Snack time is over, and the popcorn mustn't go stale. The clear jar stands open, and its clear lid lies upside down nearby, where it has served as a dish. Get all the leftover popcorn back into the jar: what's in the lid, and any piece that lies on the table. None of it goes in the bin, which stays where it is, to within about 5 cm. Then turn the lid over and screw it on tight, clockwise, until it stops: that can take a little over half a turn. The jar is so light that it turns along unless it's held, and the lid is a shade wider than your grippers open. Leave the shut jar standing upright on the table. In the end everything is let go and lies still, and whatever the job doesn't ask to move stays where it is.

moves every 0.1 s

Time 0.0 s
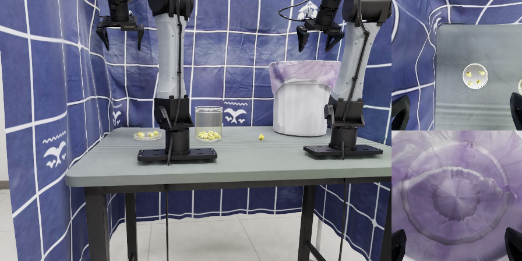C511 R607474499494587549599500512098 L440475479495588547599498513099

R491499492500498503481
R483498485499497505481
R473496476499495509471
R465494471500494512480
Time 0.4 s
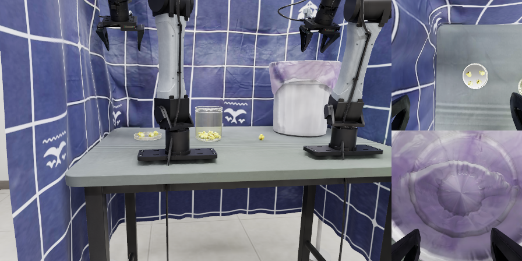C511 R603474494490588547599504515066 L440475479495588547599498513099

R462495469499494513470
R462497468498494514479
R462500469495494514490
R462503469494493515500
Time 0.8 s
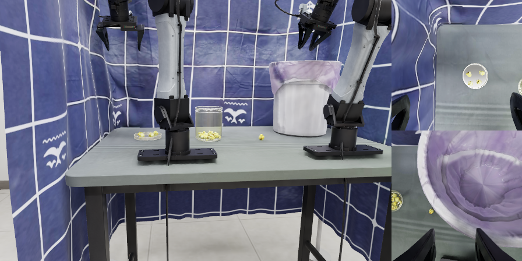C511 R592474484477587543596515522041 L440475479495588547599498513099

R462506471492493514500
R462510471490493513500
R463515475487494511500
R464520478485495509500
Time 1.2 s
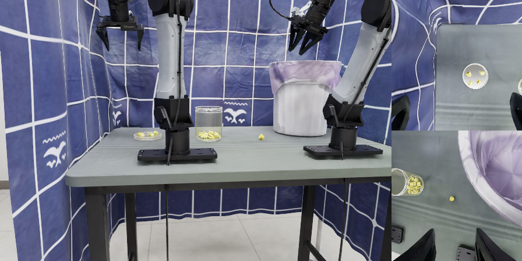C511 R581478476465588531592526529041 L440475479495588547599498513099

R466526485484496506500
R468529491485498503500
R471532498486499500500
R475535501487501498500
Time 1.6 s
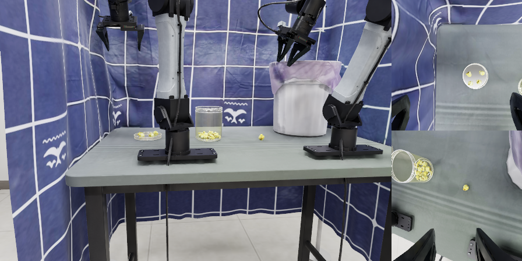C511 R571488473462591515590532531041 L440475479495588547599498513099

R479537504488502495500
R481537504490502493500
R483538505492503492500
R486539505493503491500
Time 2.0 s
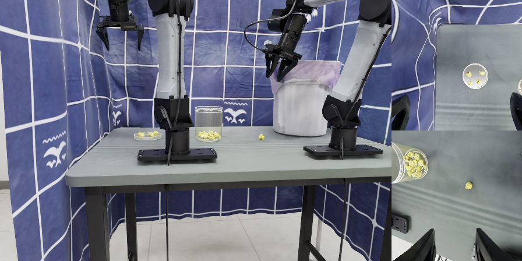C511 R564501475468595505591529528041 L440475479495588547599498513099

R489540504494504490500
R489540504495504489500
R491541503496504489500
R493542503497504488500
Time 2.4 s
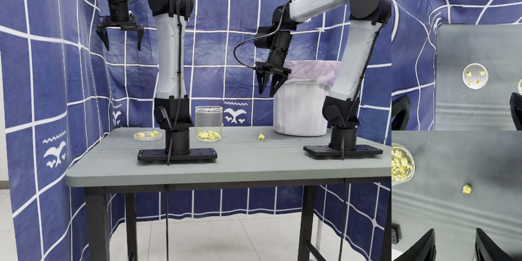C511 R560514477478597500594522526041 L440475479495588547599498513099

R496542501497504488500
R497541501498504488500
R499529500499503491500
R500525499500503492500
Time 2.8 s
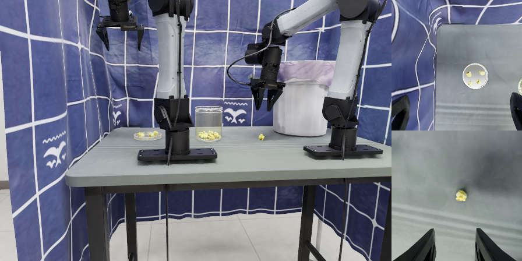C511 R559526477488599498596512524041 L440475479495588547599498513099

R500522500500503493500
R500523499500503493500
R501522499500502493500
R501517498500502494500
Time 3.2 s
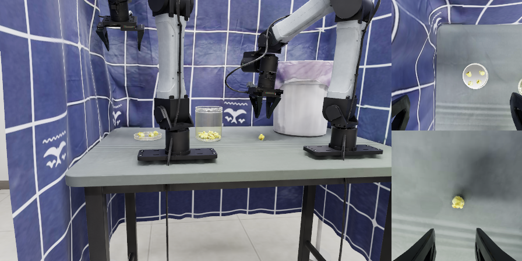C511 R559533477493600498597507522041 L440475479495588547599498513099

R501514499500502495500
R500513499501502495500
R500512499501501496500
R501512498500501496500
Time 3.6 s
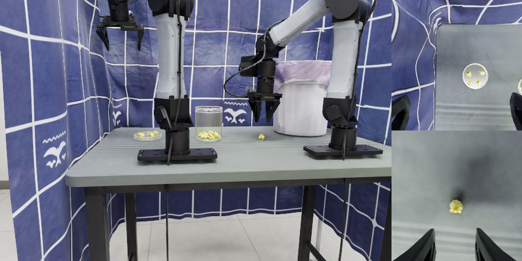C511 R559536477497600498598504522041 L440475479495588547599498513099

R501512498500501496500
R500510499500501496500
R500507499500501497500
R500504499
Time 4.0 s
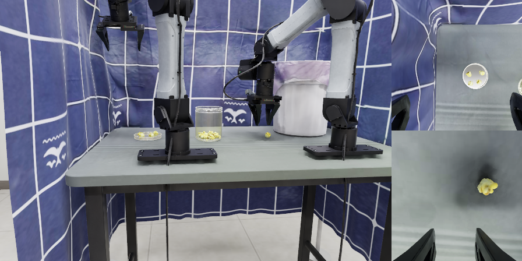C511 R559538477499600497598502521041 L440475479495588547599498513099

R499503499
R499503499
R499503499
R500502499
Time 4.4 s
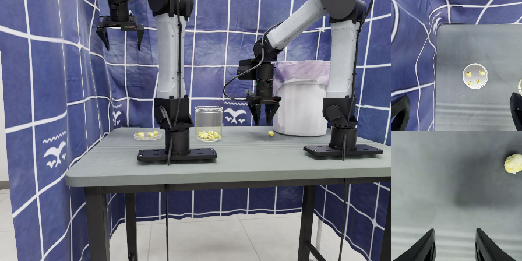C511 R559539476500600498598501521041 L440475479495588547599498513099

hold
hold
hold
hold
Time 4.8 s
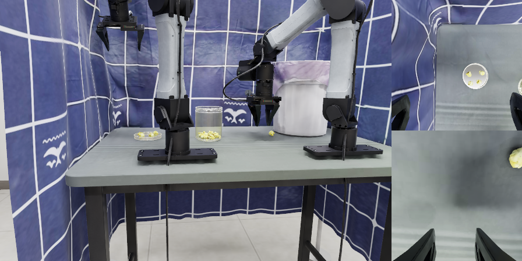C511 R559539476500600498598500521041 L440475479495588547599498513099

R502501503499493498500
R504500506497486496500
R506499510495480494500
R504495516496476495500
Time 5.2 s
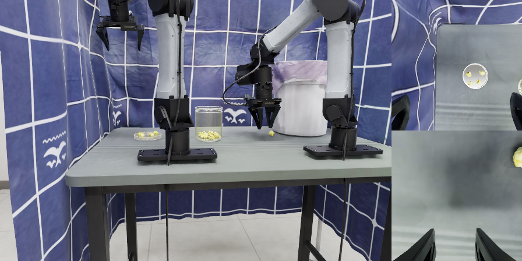C511 R561541476507599492595495532041 L440475479495588547599498513099

R502492521497475497500
R504492521497474496500
R504492521496473496500
R505493521496473496500
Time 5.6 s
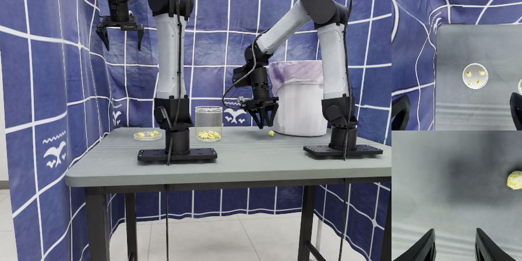C511 R563541479517598489584492554041 L440475479495588547599498513099

R505493522496473496500
R506493521496473496500
R506493522496473495500
R506493521496474495500
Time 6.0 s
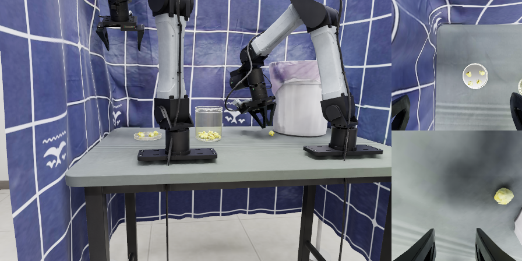C511 R564541483526596488567491574041 L440475479495588547599498513099

R506493521495474495500
R507493521495474495500
R507494521495474495500
R508494521495474495500
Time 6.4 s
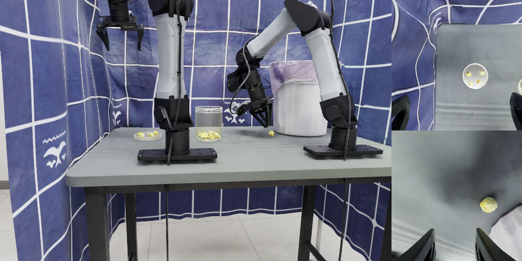C511 R566541486536593490545492589041 L440475479495588547599498513099

R508494521494474494500
R508493521494474494500
R506493517496481497500
R505493516496482497500
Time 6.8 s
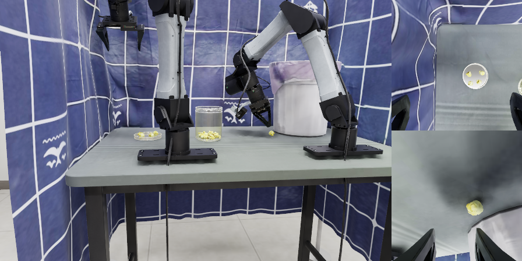C511 R568541490544590494524495597041 L440475479495588547599498513099

R505493516496483497500
R505494516496483496500
R506494515496483496500
R506494516496482496500
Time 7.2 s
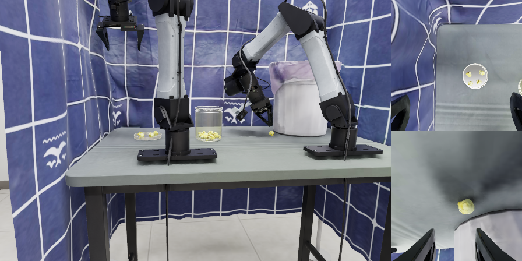C511 R570541492548587498508498600041 L440475479495588547599498513099

R505494515496485497500
R503494513497490498500
R501495510499494499500
R500495509499497500500
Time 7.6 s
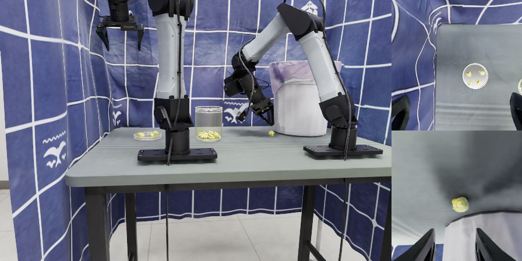C511 R571541494551586500498501600041 L440475479495588547599498513099

R500495508
R500495507
R501496506
R501498503
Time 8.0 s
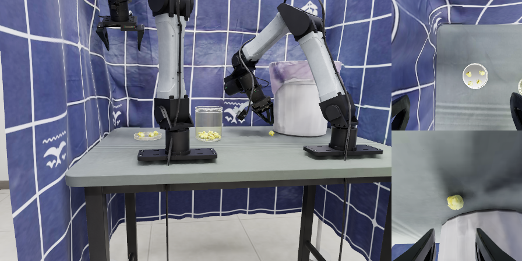C511 R571540495551586501497501600041 L440475479495588547599498513099

R500498501
hold
hold
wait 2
R507514500499500499500
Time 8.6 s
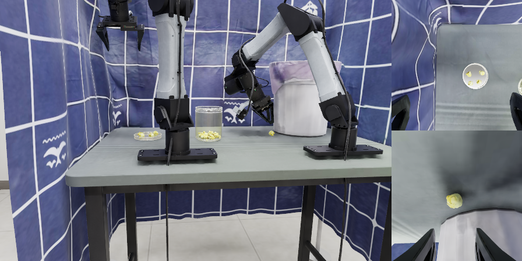C511 R571539496551586501497501600041 L440475479495588547599498513099

R514527499498500497500
R515525497497500497500
R516526490495499495500
R511525491497499497500
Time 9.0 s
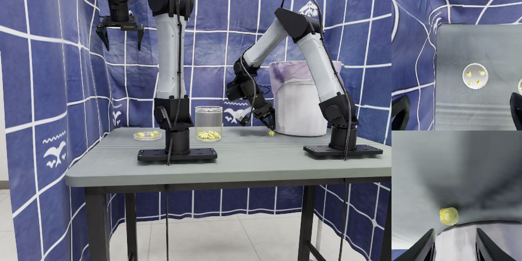C511 R573546497551586500497501600041 L440475479495588547599498513099

R507526489498499498500
R504524487497500498500
R502514489498500499484
R501508491499500499484
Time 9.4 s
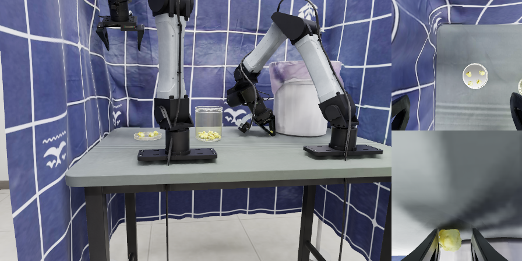C511 R574551496552585500497501600029 L440475479495588547599498513099

R499501492499500501477
R496496494500500502485
R496496494500500502493
R496496494500500502493
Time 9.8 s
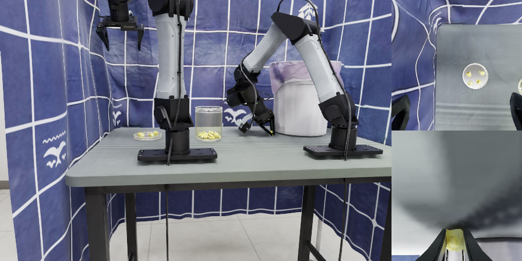C511 R574551496552585500497502600017 L440475479495588547599498513099

R494484494501501502493
R493472493501501503490
R480464493503504507490
R468460493506506511490
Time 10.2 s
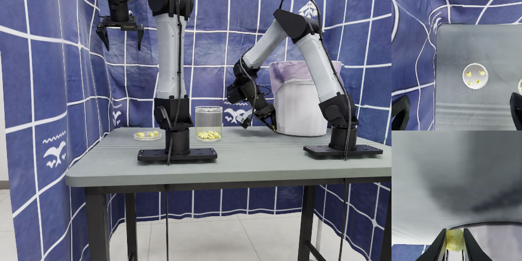C511 R573545494553585497498505600017 L440475479495588547599498513099

R459465490507509514490
R456470488507512515490
R455473488506514516490
R455472489506516517490
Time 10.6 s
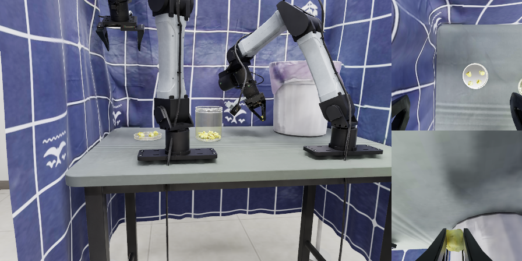C511 R562536492544590497506500600017 L440475479495588547599498513099

R455471491506517518490
R455470491505517518490
R454471491505516518490
R453473489504515517490
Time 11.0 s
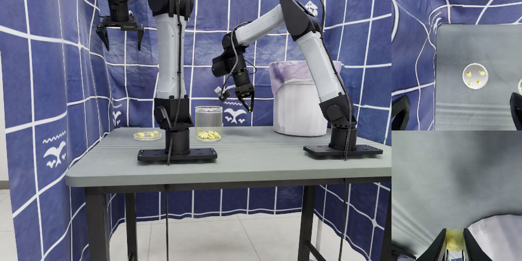C511 R549527492529596498520496598017 L440475479495588547599498513099

R453477486503515515490
R453480485502514514490
R453486483500513512490
R453491481499513511490
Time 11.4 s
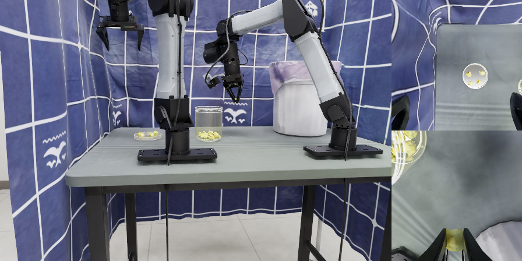C511 R536520490516599500531495595017 L440475479495588547599498513099

R453494478499512510490
R455494477499511509490
R468496481498509507490
R472497483498508506490
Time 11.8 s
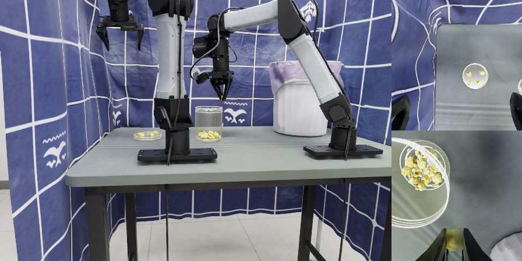C511 R524518486508600500539497592017 L440475479495588547599498513099

R475498484498507505490
R473498483499506504490
R476499483498505504490
R479500485498505504490
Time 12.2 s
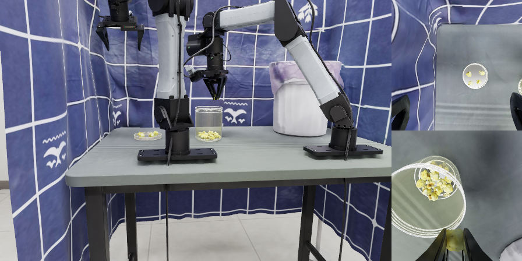C511 R518517484505600500543497590017 L440475479495588547599498513099

R483500487498504503490
R484499487498504503490
R485500487498503503490
R485500487498503503490
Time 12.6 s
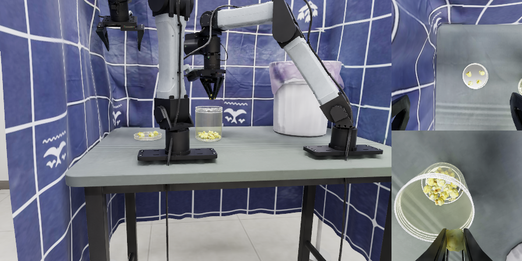C511 R515517482503600501545498589017 L440475479495588547599498513099

R485500487499502502490
R487500488499502502490
R490501489
R493501491
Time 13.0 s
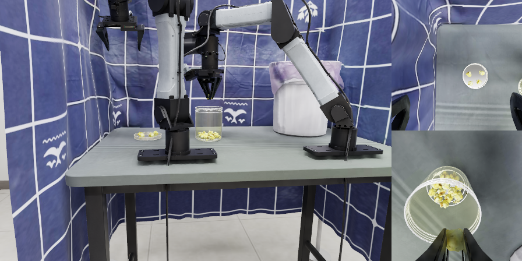C511 R513517481502600501546498589017 L440475479495588547599498513099

R494501492
R494501492
R494501492
R495501493
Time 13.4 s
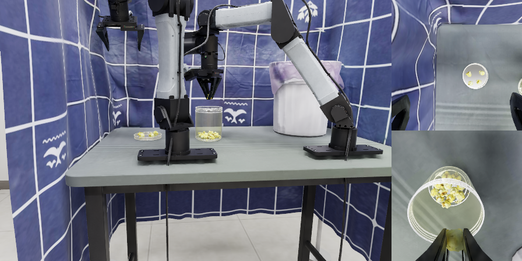C511 R512517480502600500547499588017 L440475479495588547599498513099

R497501495
R498501498
hold
hold
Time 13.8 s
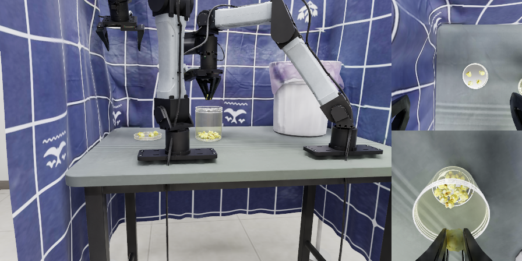C511 R512517479502600499547500588017 L440475479495588547599498513099

hold
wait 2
R500509499
R500519498
R503530496
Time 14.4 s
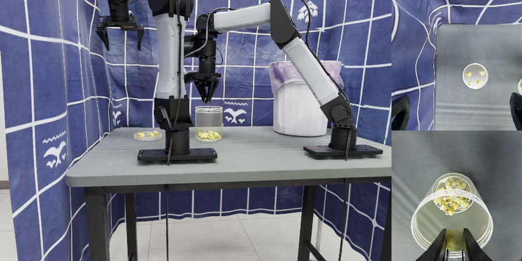C511 R510522480500600500547500588017 L440475479495588547599498513099

R508532493
R508527493 L503510503501493501483
R508522493 L506520506502487502483
R507508495 L511529505502480502474
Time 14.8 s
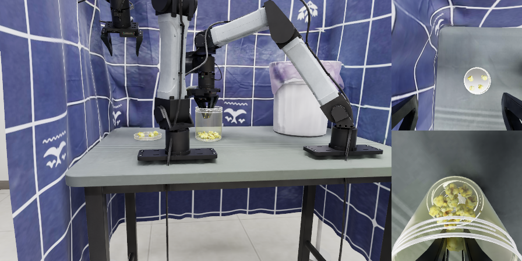C511 R510534478503600499547500588017 L440481481491587548598500518077

R506498496 L513530502502475503482
R505492497500500502514 L512531500502471503474
R504491498501500502513 L509533499502468502482
R504479498501500502510 L507534499502467502474
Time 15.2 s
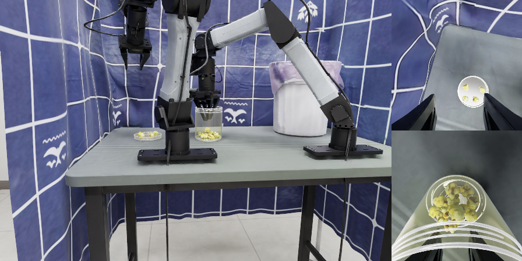C511 R511535478503600498547500588028 L446492485478585548592503539042

R505466498 L505534500502466503482
R504453498503498503500 L503531499503467504491
R499444499506497507500 L501529499503467505500
R498452499506496507500 L497518496503473505500
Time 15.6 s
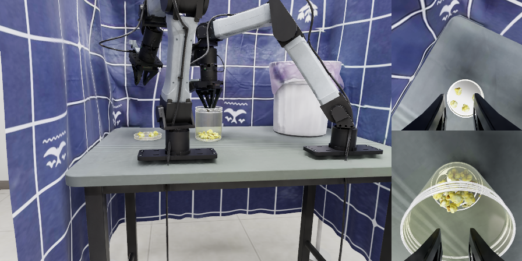C511 R513525476504600498546500589029 L451504487464584541579504561029

R503461493510491508500 L497519498504473506500
R510471488514487509500 L499524501504472506500
R518477482517483508500 L503533502503470506500
R524481481518482506500 L502537502503468506500
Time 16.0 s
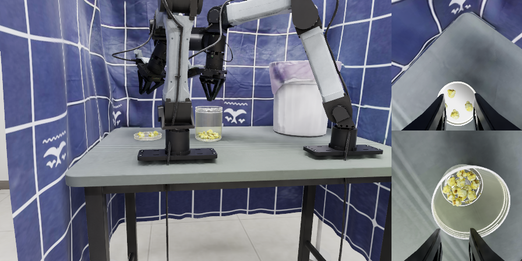C511 R514516471491599510536494593029 L454513489453582533563505577029

R525485483519481505500 L501535502504466507500
R525489484519481504500 L500533502506466508500
R525489485520482504518 L501532503507466509500
R525489485520482504518 L501532503507467509500
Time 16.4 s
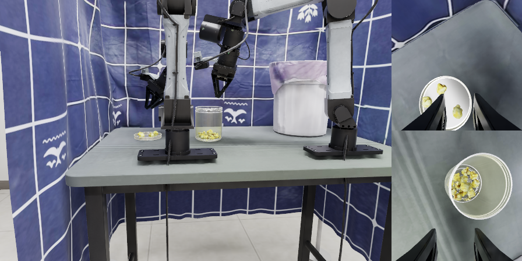C511 R519512463478595524519480596042 L457527491442580517539508592029

R525489485520482504526 L502531505508467509500
R524489486520482504518 L502526508509468510500
R523490486521483504526 L502518514512471510500
R523491487521484504518 L502514515513474510500
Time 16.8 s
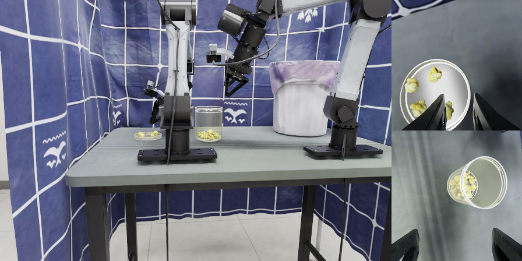C511 R525508455463586534503464593076 L460540491435576499511510599029

R518495494516489501509 L499505512511481508500
R516496497515491500518 L497498510510488507500
R514497497514491501518 L496492509508494506500
R515498494513491501509 L496491508505497505500
